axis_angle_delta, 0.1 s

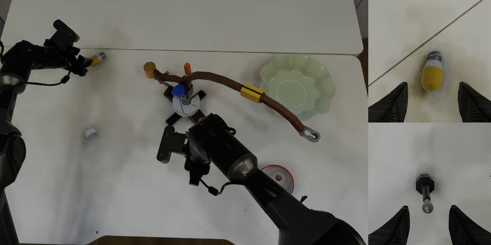R 315 -30 123, 7 6 -100, 99 -15 6, 35. L 608 327 77, 56 -30 -77, -57 -81 -10, 45. Camera 106 -16 863, 38 3 -93, 9 -100 0

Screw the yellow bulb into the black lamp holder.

right position: 0.0 0.0 0.0; gripper: 3.5
left position: -0.1 0.0 -0.6; rotation: 0.09 -0.02 -1.00 4.6; gripper: 4.4
